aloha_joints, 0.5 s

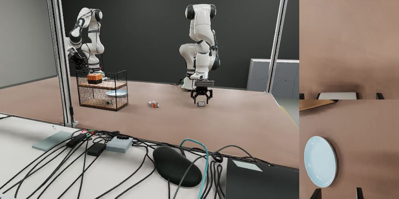R joints -3 -14 10 -156 64 130 -38, 379 -337 200, 2 65 -76, -2 -76 -65, 45. L joints 17 14 0 -152 5 172 -7, 413 660 22, 8 3 -100, 34 -94 0, 84. Camera 1808 819 468, -89 -35 -29, -36 93 0
[0.291, 0.247, 0.008, -2.662, 0.082, 3.002, -0.119, 0.94, -0.051, -0.251, 0.181, -2.717, 1.113, 2.267, -0.659, 0.50]

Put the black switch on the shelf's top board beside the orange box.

[0.299, 0.248, 0.010, -2.663, 0.105, 3.007, -0.132, 0.14, -0.050, -0.251, 0.181, -2.717, 1.113, 2.267, -0.659, 0.50]
